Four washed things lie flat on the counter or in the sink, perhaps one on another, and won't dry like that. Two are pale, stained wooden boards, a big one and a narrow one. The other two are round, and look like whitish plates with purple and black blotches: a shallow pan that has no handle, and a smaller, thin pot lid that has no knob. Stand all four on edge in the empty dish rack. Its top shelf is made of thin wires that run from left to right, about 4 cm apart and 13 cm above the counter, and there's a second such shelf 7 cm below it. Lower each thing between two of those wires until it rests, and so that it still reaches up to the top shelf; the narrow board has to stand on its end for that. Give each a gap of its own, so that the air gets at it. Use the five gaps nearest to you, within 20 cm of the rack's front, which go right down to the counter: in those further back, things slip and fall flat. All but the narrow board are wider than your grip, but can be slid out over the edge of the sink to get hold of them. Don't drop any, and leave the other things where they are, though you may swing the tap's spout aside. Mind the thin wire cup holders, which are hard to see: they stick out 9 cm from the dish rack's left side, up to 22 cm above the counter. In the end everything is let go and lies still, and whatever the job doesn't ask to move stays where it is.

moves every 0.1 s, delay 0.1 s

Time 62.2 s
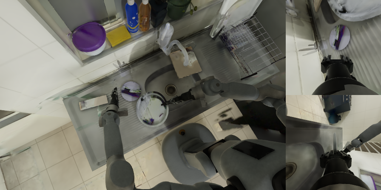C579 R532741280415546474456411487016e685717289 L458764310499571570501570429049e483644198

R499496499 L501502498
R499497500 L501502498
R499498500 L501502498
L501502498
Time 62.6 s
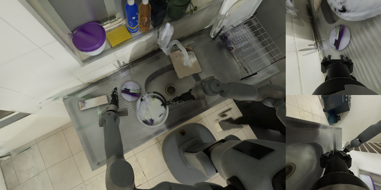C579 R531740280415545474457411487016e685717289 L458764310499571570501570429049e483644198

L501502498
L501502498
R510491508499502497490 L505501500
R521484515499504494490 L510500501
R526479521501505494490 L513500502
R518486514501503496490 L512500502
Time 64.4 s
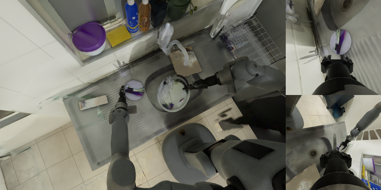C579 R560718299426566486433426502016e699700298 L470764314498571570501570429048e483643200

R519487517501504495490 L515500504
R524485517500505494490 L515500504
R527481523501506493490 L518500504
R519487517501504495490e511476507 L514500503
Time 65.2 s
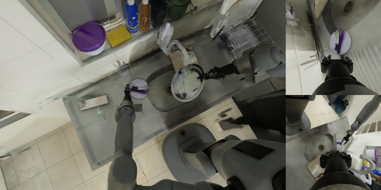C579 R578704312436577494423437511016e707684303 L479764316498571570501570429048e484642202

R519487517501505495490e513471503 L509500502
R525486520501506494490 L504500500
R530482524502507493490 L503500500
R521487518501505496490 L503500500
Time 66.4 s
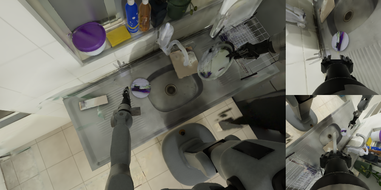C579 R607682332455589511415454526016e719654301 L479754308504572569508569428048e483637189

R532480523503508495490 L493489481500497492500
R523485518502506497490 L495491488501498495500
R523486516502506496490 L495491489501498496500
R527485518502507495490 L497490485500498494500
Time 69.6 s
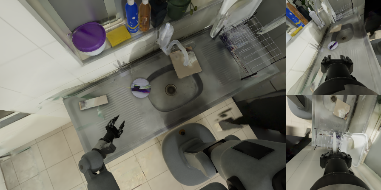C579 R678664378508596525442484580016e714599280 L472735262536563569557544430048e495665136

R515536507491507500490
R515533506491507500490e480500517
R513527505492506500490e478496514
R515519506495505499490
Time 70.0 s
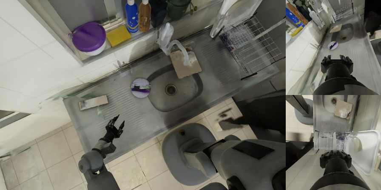C579 R681678380506599512449493586016e709601287 L472735263535563569557544431048e495665136

R511511504497503499490
R509510503497503499490e487497506
R508510502497503500490e485495506
R511509503497503498490
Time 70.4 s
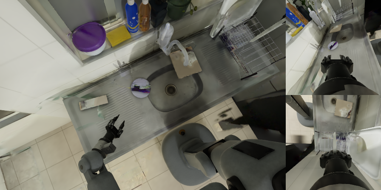C579 R682683382506600507452497588016e704601291 L472735263535563569557544431048e495665136

R511507502497502499490
R508507502498502499490
R507506502498502499490e488497504
R507507501498502499490e485496504
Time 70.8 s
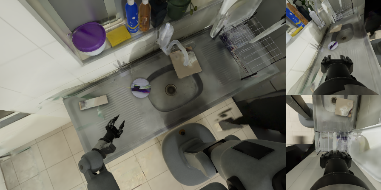C579 R683687382506600504454499589016e701601293 L472735263535563569557544431048e495665136

R511505502498502498490
R509503501
R507501500
R506499500e495497500
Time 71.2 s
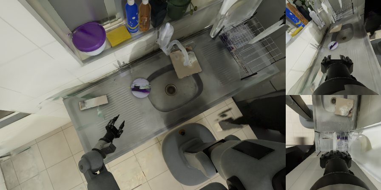C579 R684689383506600502455501589016e697600294 L472735263535563569557544431048e495665136

R506499500e495497499
R507498501
R506498501
R504499500
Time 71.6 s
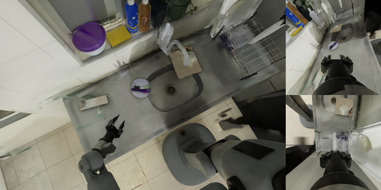C579 R685689383506600502455501589016e696600294 L472735263535563569557544431048e495665136

R502500499
R502500499
hold
hold
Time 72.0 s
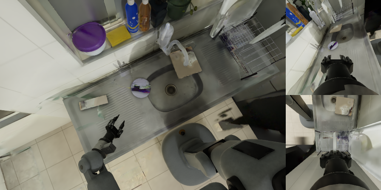C579 R685689383507600502456502590016e696600294 L472735263535563569557544431048e495665136

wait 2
R500513500
R500526500
R500535499
R501536498
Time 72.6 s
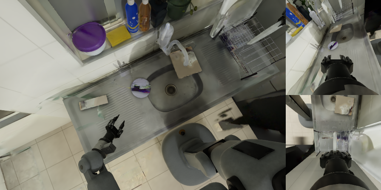C579 R685693383506600502455501589016e696600295 L472735263535563569557544431048e495665136

R500500500
R500500500500500500490
R499492511505500500490
R498505503
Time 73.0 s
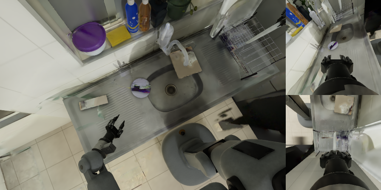C579 R685694385506600504455499590016e696601295 L472735263535563569557544431048e495665136

R500503499
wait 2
R501499501
R500497500
R500497500499500500490
R500497499498500500490
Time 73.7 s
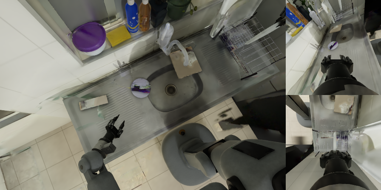C579 R685695385507600504455500590016e696601295 L472735263535563569557544431048e495665136

R499498499
R499498499498500500490
R499498500e491498502
Re492497501
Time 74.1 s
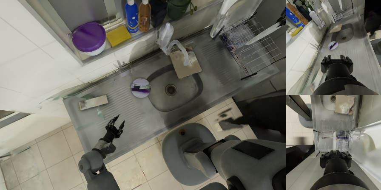C579 R685695384506600501456502590016e695602296 L472735263535563569557544431048e495665136

hold
hold
hold
hold
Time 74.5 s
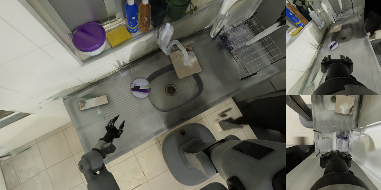C579 R685694384507600501456502590016e694601297 L472735263535563569557544431048e495665136

R500503500
R500506500
R500507500
R500507499
R500508499
R500507499
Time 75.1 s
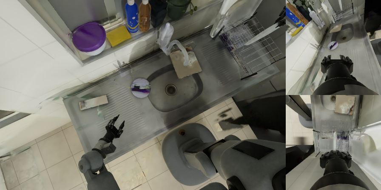C579 R685696384506600501455502589016e694601297 L472735263535563569557544431048e495665136

R501508499
R501508499
R501507499
R501507499
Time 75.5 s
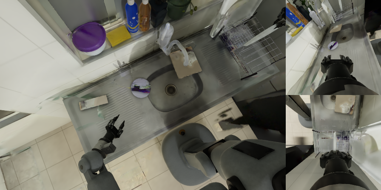C579 R685699384506600501455502589016e694602297 L472735263535563569557544431048e495665136

R501508500
R501508499
R500508499
R500508499
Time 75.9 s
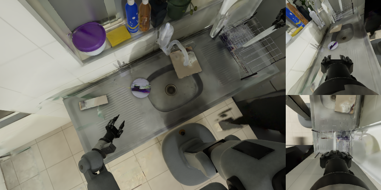C579 R685702384506600501455502589016e694603298 L472735263535563569557544431048e495665136

R501507499
R501507499
R501508499
R500507499
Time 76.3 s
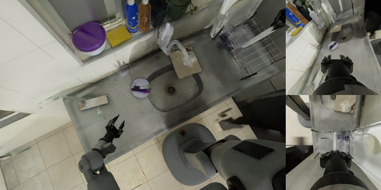C579 R685704384506600501455502589016e694603298 L472735263535563569557544431048e495665136

R501507499
R501508500
R501508499
R501508499
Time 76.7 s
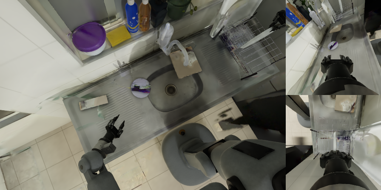C579 R685707384506600501455502589016e694604299 L472735263535563569557544431048e495665136

R500508499
R500507499
R501507499e505503500
R501508499e506503500
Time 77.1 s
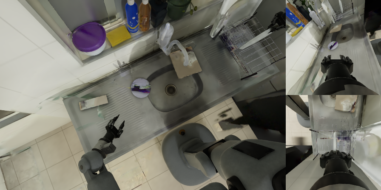C579 R685709384507600501455502589016e694605299 L472735263535563569557544431048e495665136

R499507499
R498507499
R499507500
R500507499
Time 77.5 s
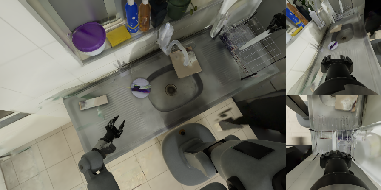C579 R685712384507600501456502590016e695606300 L472735263535563569557544431048e495665136

R500507499
R500508499
R500507499
R500507499
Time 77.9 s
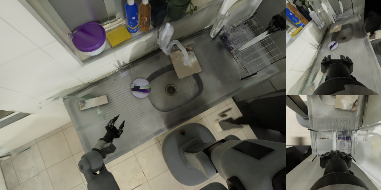C579 R685714384506600501455502590016e695607301 L472735263535563569557544431048e495665136

R500508500
R500507499
R500507499
R499508500
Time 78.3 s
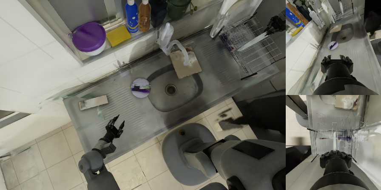C579 R685716384507600501456502590016e695608301 L472735263535563569557544431048e495665136

R500507499
R500507499e505503500
R500508500
R498507499
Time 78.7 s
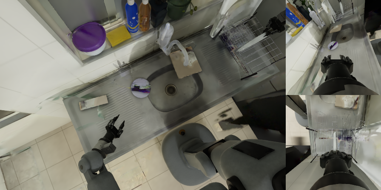C579 R685719384507600501456502590016e695609302 L472735263535563569557544431048e495665136

R499507499
R499507500
R500507499
R499507499
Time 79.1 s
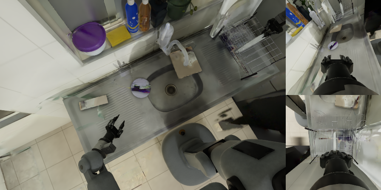C579 R685722384507600501456502590016e696611302 L472735263535563569557544431048e495665136

R499508500
R499507499
R500507499
R500507500
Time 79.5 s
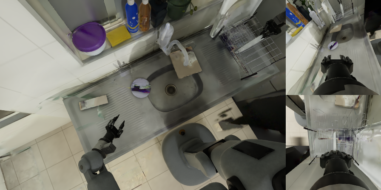C579 R685724384507600501456502590016e696611303 L472735263535563569557544431048e495665136

R500507499
R499506499
R500500500
hold
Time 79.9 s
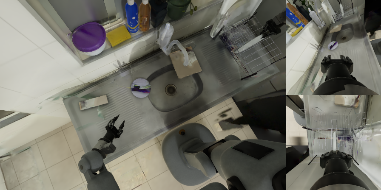C579 R685725385507600502456502590016e695612303 L472735263535563569557544431048e495665136

hold
hold
hold
R499501499500500500530
R500501499500500500530
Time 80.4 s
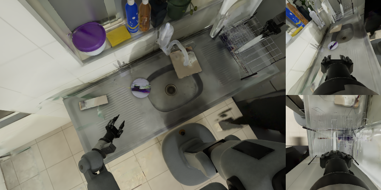C579 R685725385507600501456502590017e695612303 L472735263535563569557544431048e495665136

R500501499500500500526
R500501500500500500509
hold
hold
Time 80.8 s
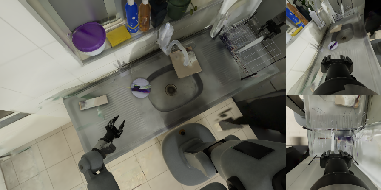C579 R685725385507600501456502590044e696612303 L472735263535563569557544431048e495665136

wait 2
R497477499501499500500
R494454498501499501500
R477448494503494507500
R462457488505489511500
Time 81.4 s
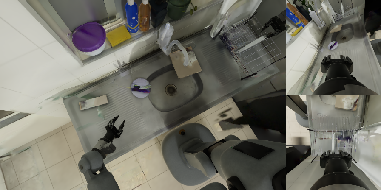C579 R683714384505600502454500589044e697608300 L472735263535563569557544431048e495665136

R457466482505487513500
R457469481504487513500e528493477
R462477483504489511500e525498482
R465482485503491510500
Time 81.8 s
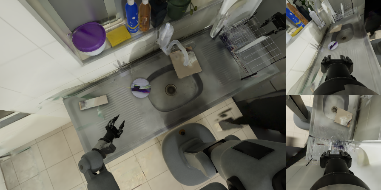C579 R667700378487599508441485580044e706602290 L472735263535563569557544431048e495665136

R466489485503491508500
R466492486504492508500
R466498483503492507500
R466501483503492507500
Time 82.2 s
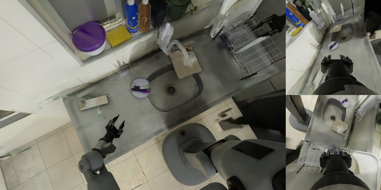C579 R654696373474596511435474571044e711602286 L472735263535563569557544431048e495665136

R466506484503493506500e512510499
R467510484502494506500e511512501
R467514484502494506500
R469516484502495504500
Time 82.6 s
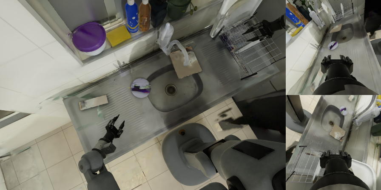C579 R642698368465593512432466565044e715604285 L472735263535563569557544431048e495665136

R470517484502495504500
R470517484502495504500
R470517484502495504500
R470517484502495504500e502512508
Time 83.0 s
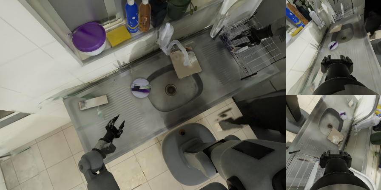C579 R628705362458590514430458558044e715606287 L472735263535563569557544431048e495665136

R470517484502495504500e502514509
R469516483502495505500
R469516484502495505500
R470517484502495504500
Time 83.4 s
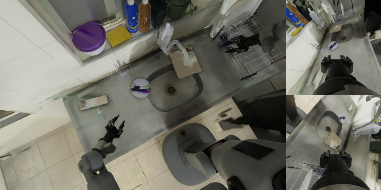C579 R615711357451586514430451552044e714610291 L472735263535563569557544431048e495665136

R470518484502495504500
R469517484502495504500
R471518484502495504500
R470517484503495504500e492513514
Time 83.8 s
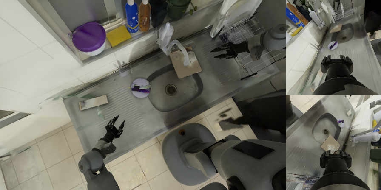C579 R603717351444582514430445546044e711613296 L472735263535563569557544431048e495665136

R470518484503495504500e491515515
R469517483502495505500
R471518484502495504500
R470517484502495504500
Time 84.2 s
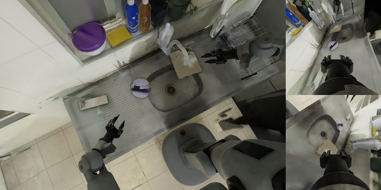C579 R591724346438577514432438539044e706618301 L472735263535563569557544431048e495665136

R470517484502495504500
R470518484502494504500e484517515
R470519484503494504500e484519515
R470518485503495505500
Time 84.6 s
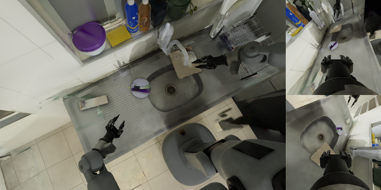C579 R579730340432572512433432531044e699622307 L472735263535563569557544431048e495665136

R470517485502495504500
R471518486502496504500
R470517487503496505500
R471519485503495504500
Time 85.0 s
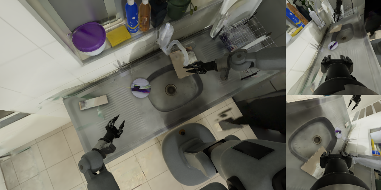C579 R568736335427568510436427525044e691628312 L472735263535563569557544431048e495665136

R470518485503495504500e480525511
R470518486502495505500e481528510
R470518486502495505500
R470518487503495505500
